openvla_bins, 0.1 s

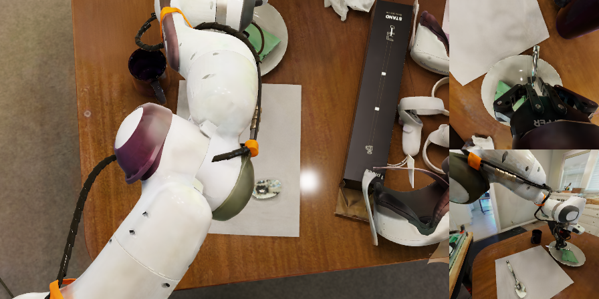R -12 -240 1507, -5 40 92, -84 -51 17, 24. Camera 1390, 0 -31 -95

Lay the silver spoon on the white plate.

128 128 128 128 128 128 65
